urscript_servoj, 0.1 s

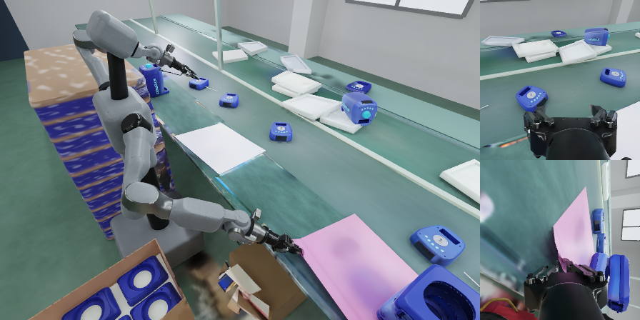R joints -122 25 74 76 -4 -10 -8, 341 -873 24, 63 -59 -51, 37 -34 86, 13. L joints 54 32 -25 -116 -124 26 -4, 535 318 312, 77 -22 -60, -27 -96 1, 88. Camera -156 -1160 936, 44 63 -64, 82 -57 0
servoj([-2.1367, 0.4349, 1.2830, 1.3237, -0.0651, -0.1690, -0.1355]) # right
rq_move(217) # right
servoj([0.9346, 0.5524, -0.4428, -2.0267, -2.1591, 0.4474, -0.0764]) # left
rq_move(0) # left

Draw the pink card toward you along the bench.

servoj([-2.1651, 0.4666, 1.3079, 1.4059, -0.0868, -0.1863, -0.1299]) # right
rq_move(255) # right
